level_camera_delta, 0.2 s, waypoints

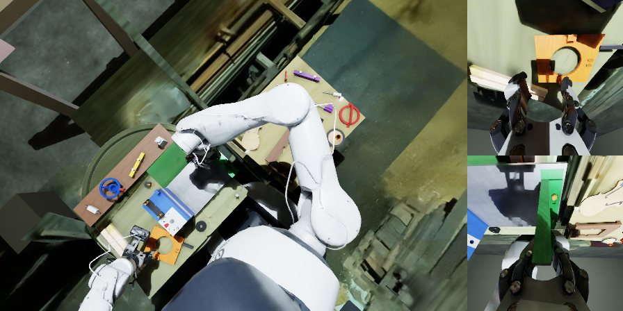R -81 952 92, 18 97 -18, 68 1 73, 17. L -362 1016 -284, 10 98 15, 93 -4 -37, 63. Camera 1132, 0 99 10, 100 0 0

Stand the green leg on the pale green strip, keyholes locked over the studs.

R499500501500500500483 L500500500500500500500
